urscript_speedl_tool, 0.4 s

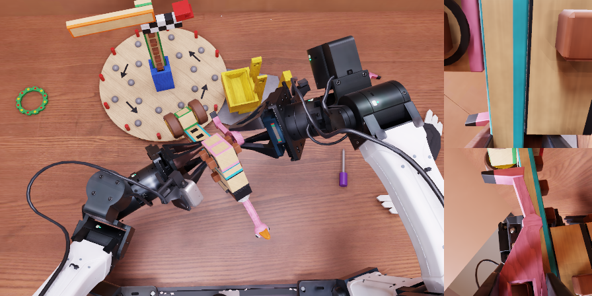R 41 581 223, -84 54 -2, 43 64 -64, 28. L -24 646 216, 84 0 54, 37 73 -58, 27. Camera 895, 1 95 33, 100 -1 0

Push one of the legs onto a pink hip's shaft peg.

speedl(in_tool([-0.005, -0.006, -0.001, 0.00, 0.01, -0.02]), a=5) # right
rq_move(255) # right
speedl(in_tool([0.000, 0.000, 0.000, 0.00, 0.00, 0.00]), a=5) # left
rq_move(255) # left
